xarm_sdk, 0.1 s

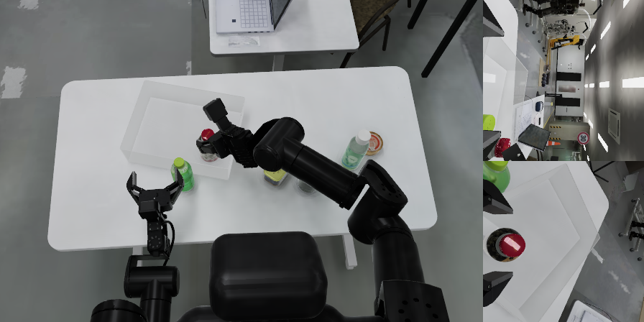R 584 88 165, 57 44 -69, 61 -79 0, 75. L 487 240 178, 100 5 7, 5 -100 1, 107. Camera -20 37 1243, 43 -3 -90, -4 -100 1
right.set_servo_cartesian([584.3, 88.0, 164.9, 180.0, -46.2, 37.5])
right.set_gripper_position(600)
left.set_servo_cartesian([486.8, 239.8, 177.9, 11.1, -85.8, 171.9])
left.set_gripper_position(850)

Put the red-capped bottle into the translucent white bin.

right.set_servo_cartesian([568.0, 72.1, 203.0, 179.9, -45.9, 37.7])
right.set_gripper_position(604)
